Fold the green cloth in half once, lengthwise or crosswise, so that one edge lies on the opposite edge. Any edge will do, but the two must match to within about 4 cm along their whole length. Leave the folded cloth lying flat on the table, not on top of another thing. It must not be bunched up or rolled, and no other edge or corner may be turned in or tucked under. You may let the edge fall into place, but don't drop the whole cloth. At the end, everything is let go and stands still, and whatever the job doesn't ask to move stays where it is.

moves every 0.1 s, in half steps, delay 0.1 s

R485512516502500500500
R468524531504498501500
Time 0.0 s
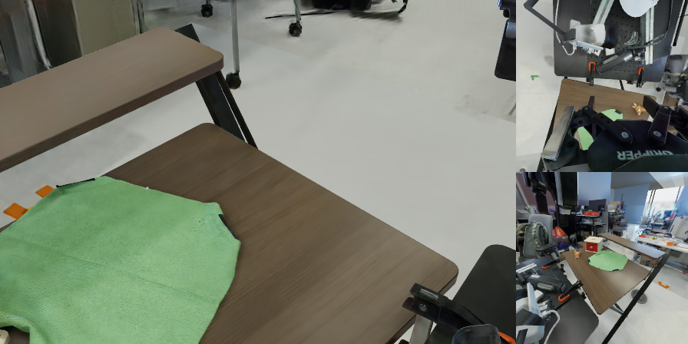C537 R547558353492596475453474416088e613454276

R449536548508498501493
R437546563510496502493
R430548569510496502495
R427550575508496499496
R426548579508496499495
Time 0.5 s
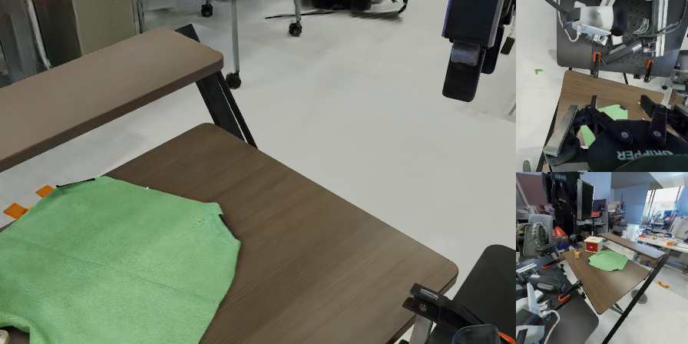C537 R538566361492598481454479414080e605452283

R426548581508496501500
R425548583510496502495
R428550581510496502495
R428550581510496502500
R426548581510496502500
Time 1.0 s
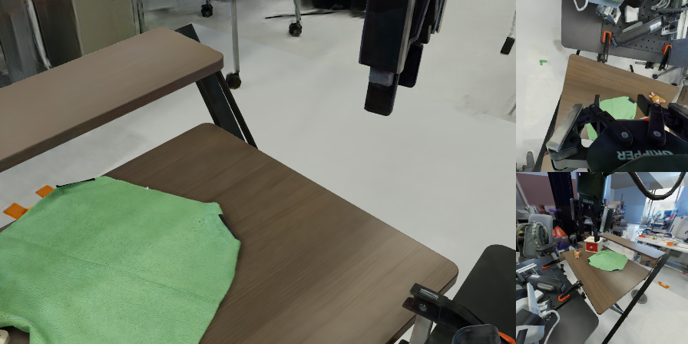C537 R526575372492599487456484412071e590452294

R425548583510496502500
R425548583510496502500
R424550581512496500491
R422552580512496500491
R422552580512496502494
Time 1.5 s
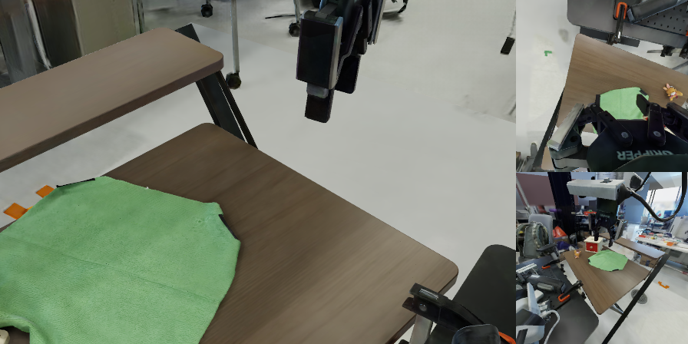C537 R515584384492599493457490410062e575456303

R420552580510496502496
R422550580512496502500
R421550582512496502500
R421550582512496502495
R422552580512496502495
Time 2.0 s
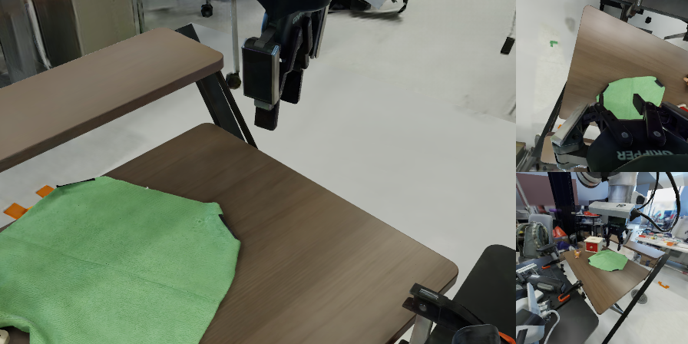C537 R503593396492600499458496409057e561464311

R426550579510496504500
R441538563508496503500
R448532558508496503500
R455526553507496505500
R457520550505498505500
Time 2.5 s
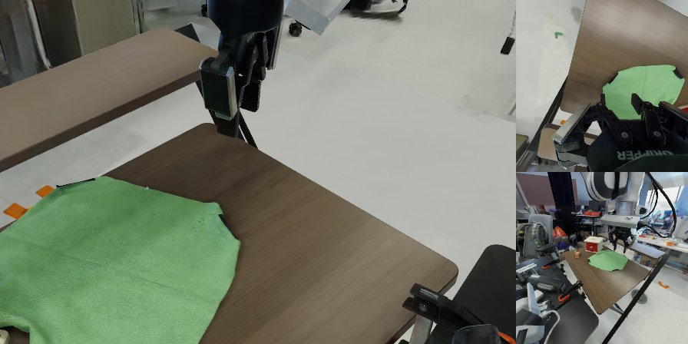C537 R494600404493600504460501408053e552472317

R462518544505498505500
R465516541505498505500
R470512536503498505500
R470512532503498505500
R473510530503498505500
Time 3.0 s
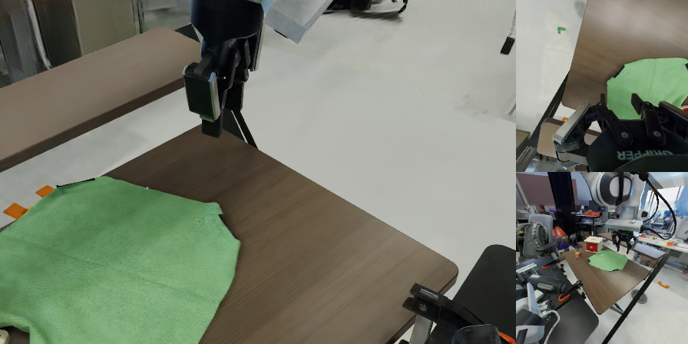C537 R490603409493600506461503408053e548476319

R473508528503500505500
R475508526503500507500
R478506523503500507500
R483504519
R485502516
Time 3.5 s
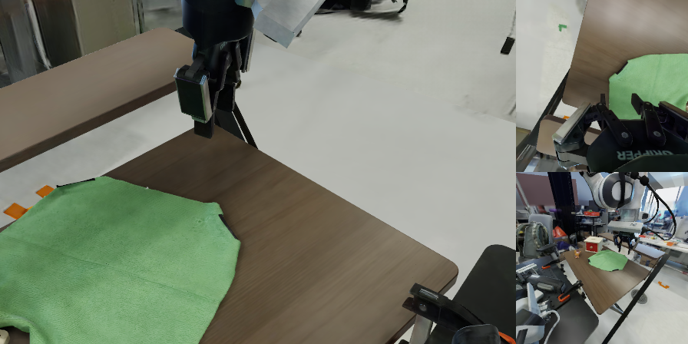C537 R488605411493600507461504408053e547478321

R488498514
R488498514
R490498513
R492500509
R492500509
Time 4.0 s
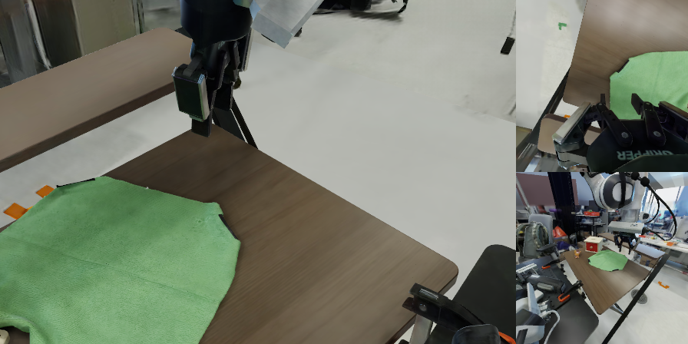C537 R488605412492599507461504408053e547479321

R493500507
R493500507
R493500507
R493500507
R493500507
R495500507
R497500506
R497500504
hold
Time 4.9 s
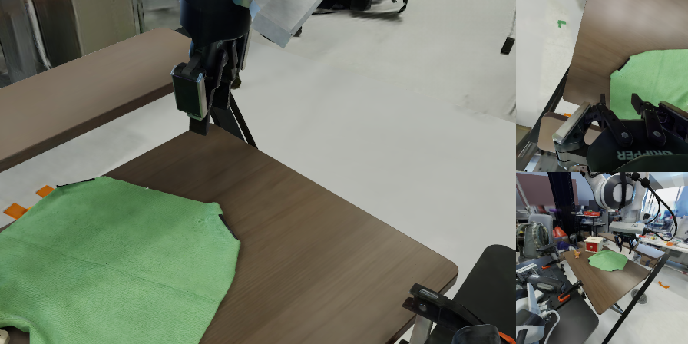C537 R487605413491599508461503408053e546479322

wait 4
R487516508
R473532516
R460556524498500502500
R452574531
R452582535498502502500
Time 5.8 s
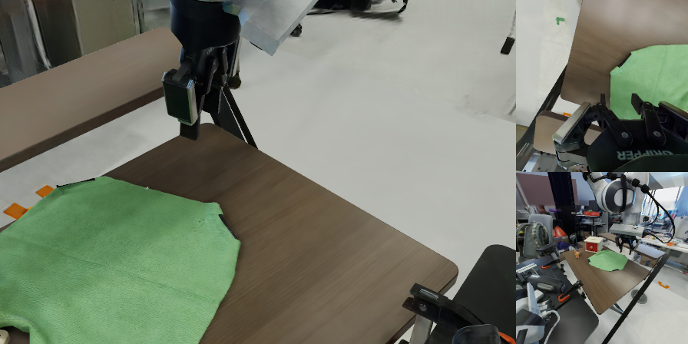C537 R482610414490599507461502408053e544484325

R453590537
R456592535498502502500
R460588532
R469562525
R476554522
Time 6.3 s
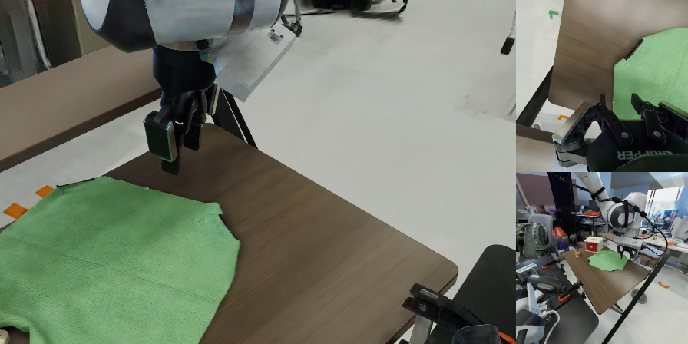C537 R476626418489599505461500408053e539498331

R481544517500502502500
R484540513
R486536512
R488532510
R490522509
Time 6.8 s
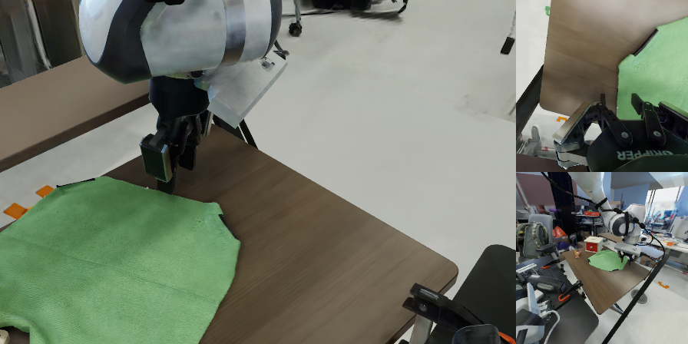C537 R474634420488599504461499408053e537505334

R491518505
R491516505
R493516503
R493518503
R495518503
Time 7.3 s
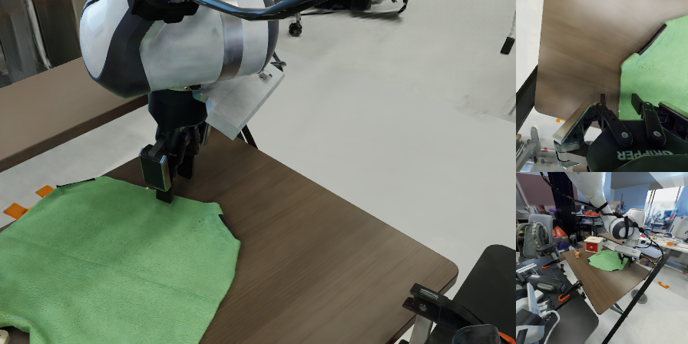C537 R474637421488599504461499408053e537509335

R495512503
R495506503
R496504501
R498504502
R498504500
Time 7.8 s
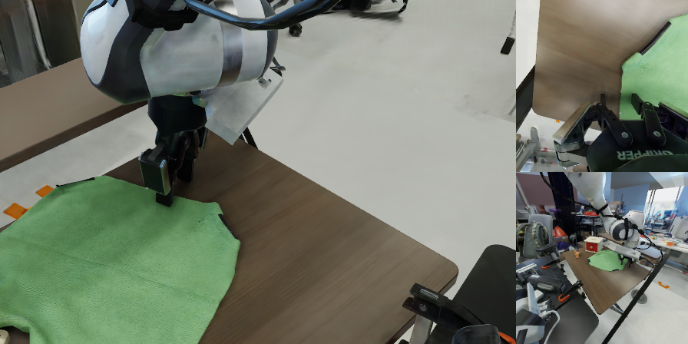C537 R473638421488599505461500408053e536510336

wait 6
R498506500
R500510500
R500510500500500500460
R500510500500500500460
R502510498500500500460
R508514499500502500460
R512516500500502498470
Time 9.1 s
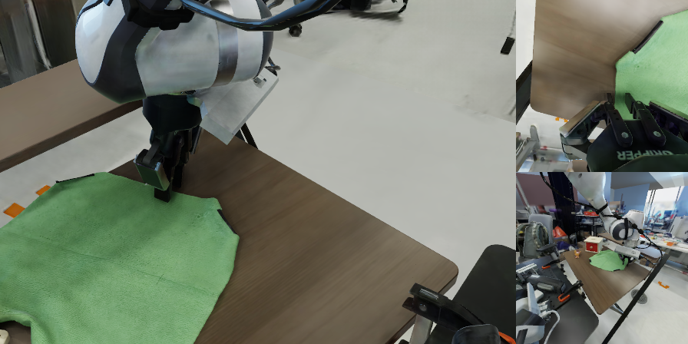C537 R471638421487599505461499408021e536510336

R516516501500502498479
R515518494498500498489
R512516492498500498491
R512516492498500498491
R512516492498500498491
R512516492
R512516492
R512516492
R512516492
R527502496
R545490499
R571470502
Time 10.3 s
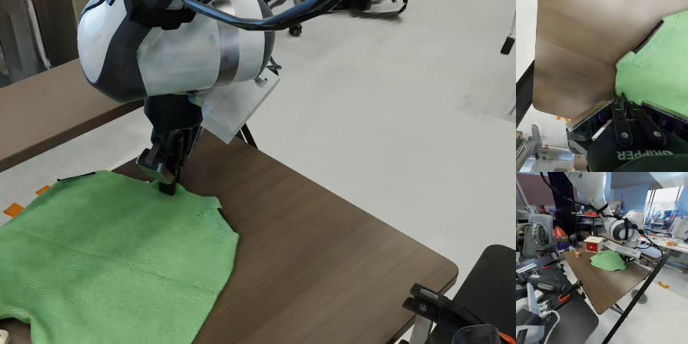C537 R472638422486599506460500408009e537509336

R597452504
R614424497
R621398490
R610370474
R577388464
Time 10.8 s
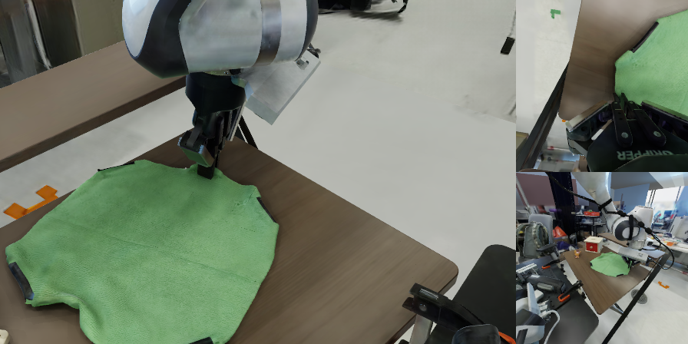C537 R488631427487599506459501409009e543501337

R569380451
R549378427
R537370411496496497491
R517370387497496495491
R512400401497496493491
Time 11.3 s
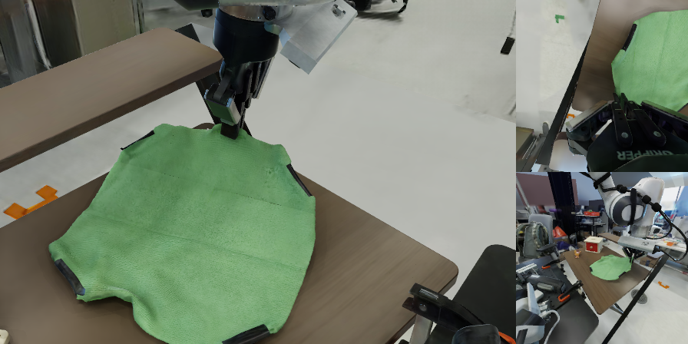C537 R492612422485599507459500409009e549485330

R505408387495498493491
R503428387495500493491
R501438385495500493491
R502446389497500493491
R500458389497500493491
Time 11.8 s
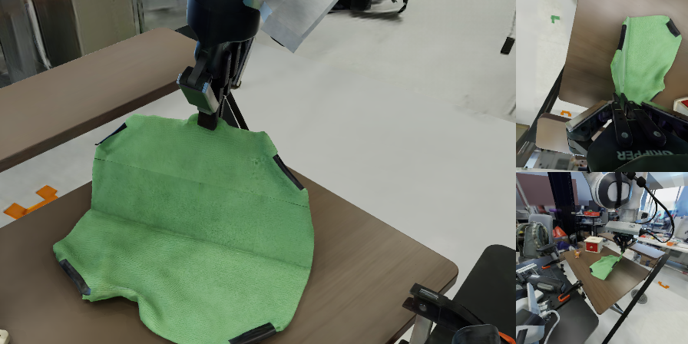C537 R486602405485599506461500408009e551474320

R500468392
R501474399
R508478424
R511484435
R515486446
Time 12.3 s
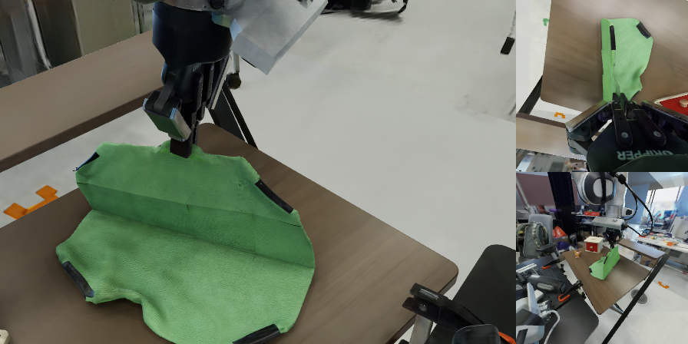C537 R481601390487599504461499408009e551470313

R514488452
R513488456
R513488460
R514486464
R514484466
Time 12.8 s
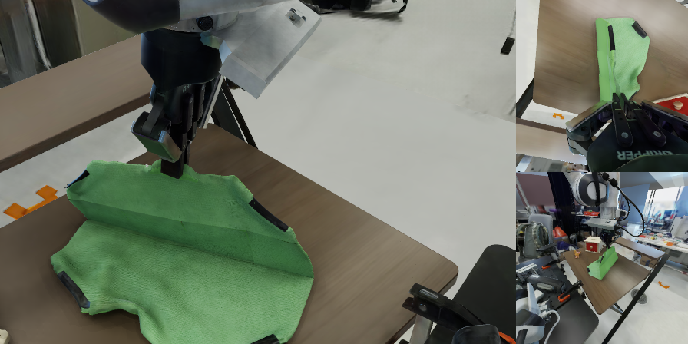C537 R479603385487599504461499408009e551469311

R514484466
R514482466
R515482468
R516480474
R518480479
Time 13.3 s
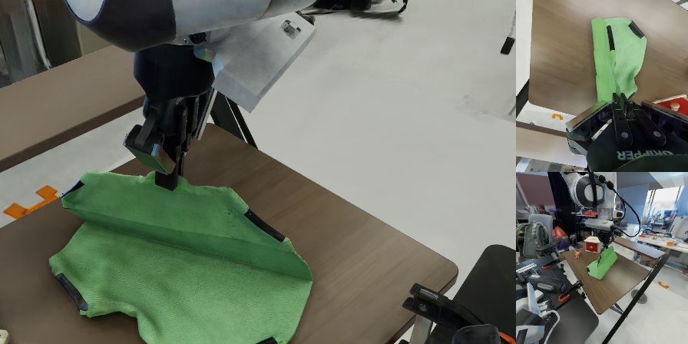C537 R478604382487599504461499408009e550469310

R519478483
R519478483
R519478483
R521478483
R519478483
R519480485
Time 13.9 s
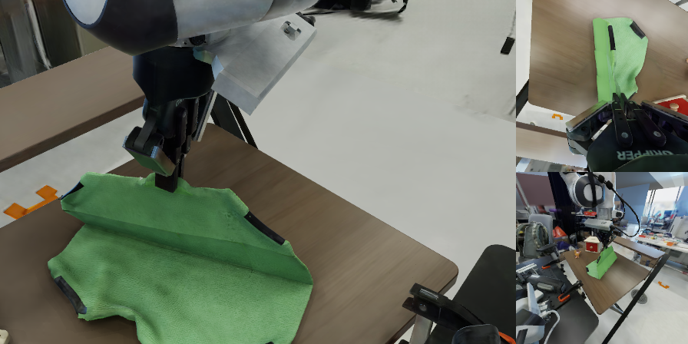C537 R479603381487599505461499408009e551469310

R516482488
R514486490
R513488492
R513488492
R513488492
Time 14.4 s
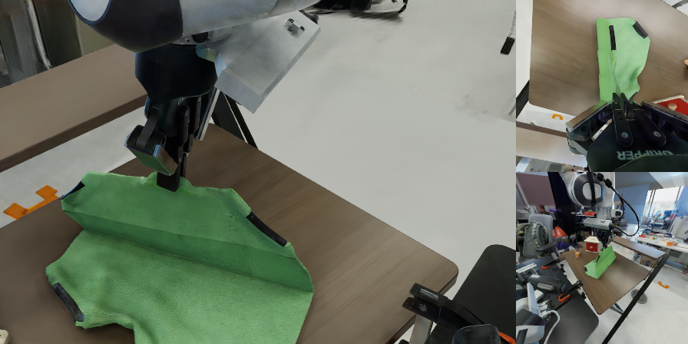C537 R479603381487599505461499408009e552468309

R512488492
R512486492
R512486492
R512486492
R512486492
R512486492
R511488494
R509490495
R507496497
R506500499
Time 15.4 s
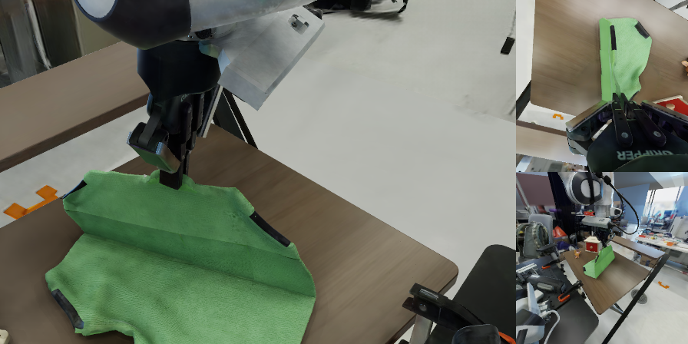C537 R480601380488599505461500408009e553467308

R504502501
hold
hold
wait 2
R494508487
R488516474
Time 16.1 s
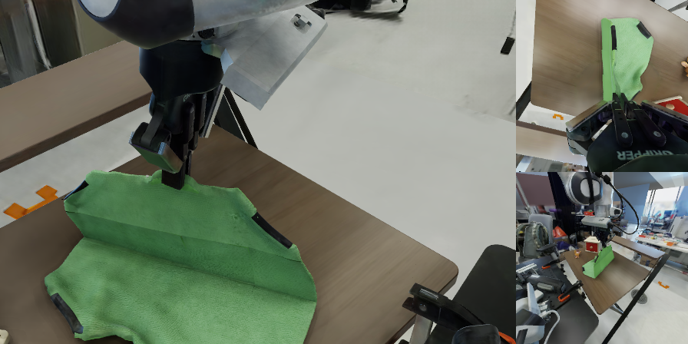C537 R481601379488599505461500408009e553466308

R478530452
R472542437
R467556430
R467566430
R467560432500502500536
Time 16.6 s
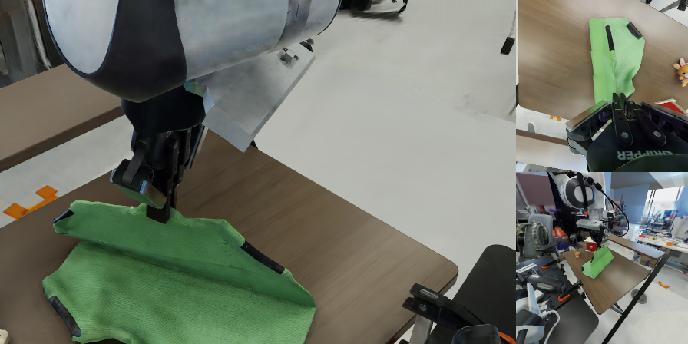C537 R476606368488599505461500408009e551467305

R464552433500502500536
R475512445500502502540
R483478455500502502540
R503430470500502502540
R522392477500500500540
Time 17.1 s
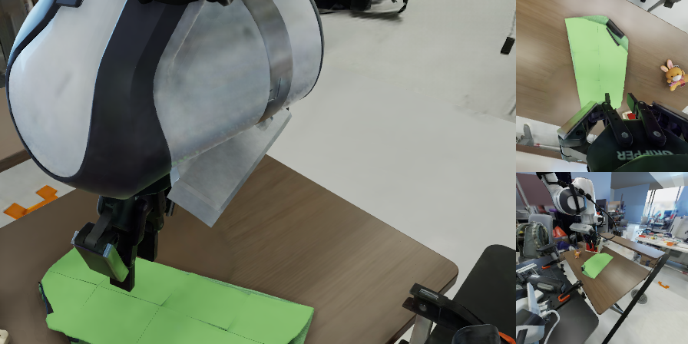C537 R472609358488599506461501408046e550466301

R539368482498500500540
R552358480494500499533
R546396481494502499524
R535438484494502499515
R523478484494500497506
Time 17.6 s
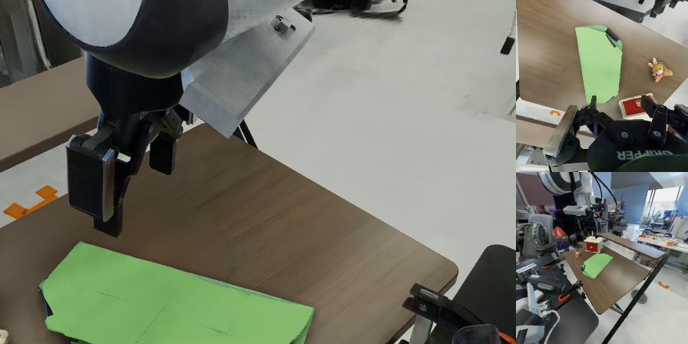C537 R476587357485599507460501408089e563458297

R512500488497500495500
R508508491497500493500
R503506496
R502504498
hold
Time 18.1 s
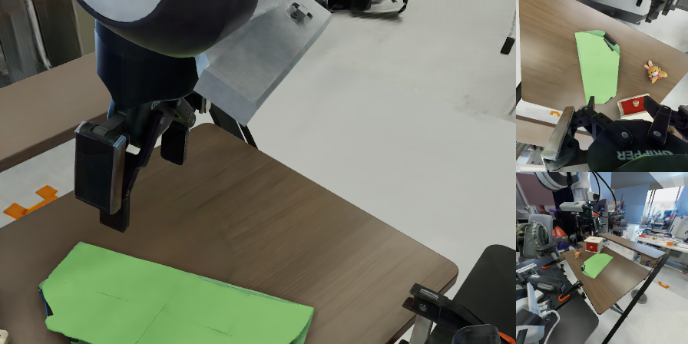C537 R478587355486599507460500408088e566457296

R502502500
R502502500
R502502500
R502502500
R502502502
R502502502
R497500504
R495500505
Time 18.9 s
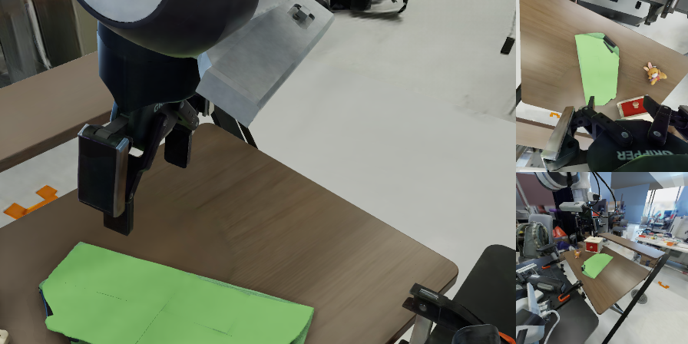C537 R479588355487599506460500408088e566457296

R495498505
R495498505
R495498505
R495498505
R495498505
R495498505
R495500505
R495502503
R498504502
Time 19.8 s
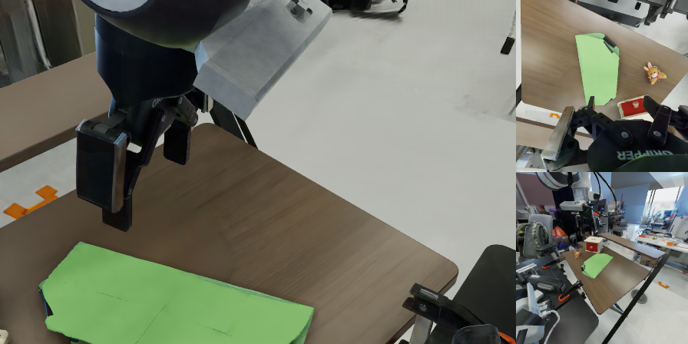C537 R478587355488599505460500408088e566457296

R498506502
R498506502
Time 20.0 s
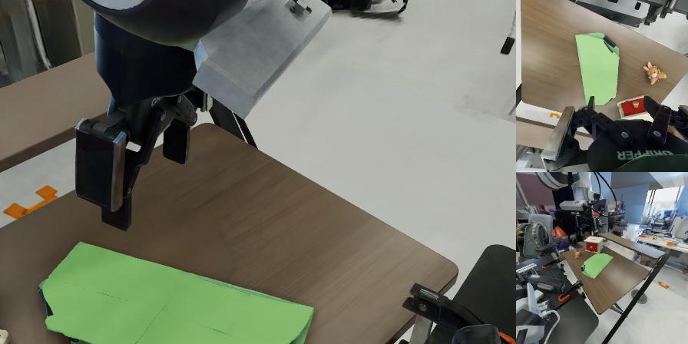C537 R478587355488599505460500408088e566457296

done
